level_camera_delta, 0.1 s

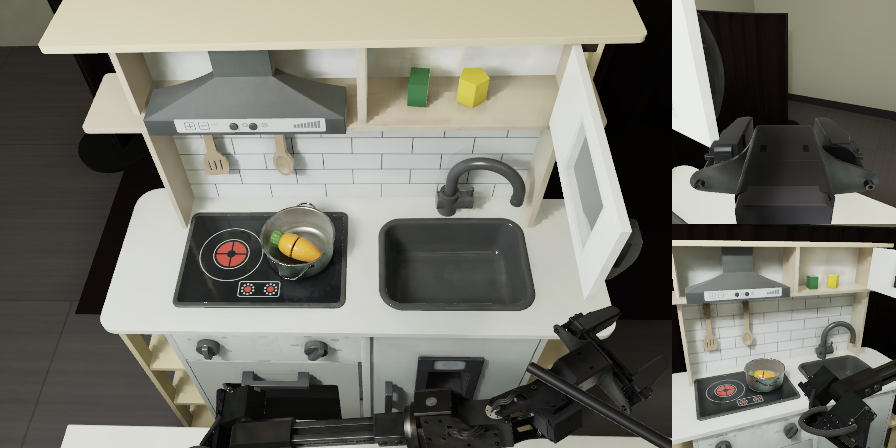R 261 553 272, 88 -1 48, 48 1 -88, 51. Camera 830, -4 79 61, 100 5 0

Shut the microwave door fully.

R507499508500496500501
